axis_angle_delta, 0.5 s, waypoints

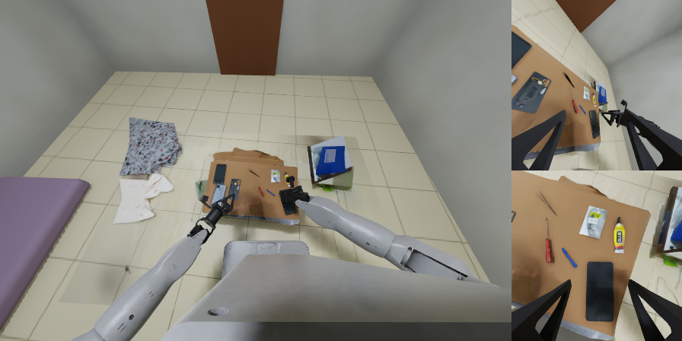R 456 -137 111, 50 11 -86, 23 -97 1, 88. L 378 199 249, 85 -49 -22, -11 -56 82, 89. Base. Camera 160 61 957, 47 0 -88, 0 -100 0

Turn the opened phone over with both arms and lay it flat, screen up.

right position: -0.4 -0.6 0.5; rotation: -0.95 -0.02 -0.31 0.4; gripper: 9.0
left position: 0.0 0.0 0.0; gripper: 9.0
base: 0.0 0.0 0.0
